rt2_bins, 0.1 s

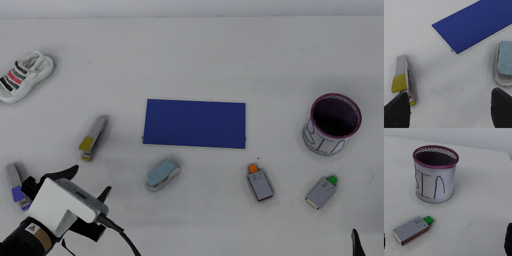R 175 -288 139, 96 4 -29, 7 -99 9, 88. L 271 178 103, 77 -41 -49, -53 -84 -14, 59. Camera 1 8 868, 44 0 -90, -1 -100 0

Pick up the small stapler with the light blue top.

0 128 128 128 128 128 128 0 128 120 120 127 133 120 89
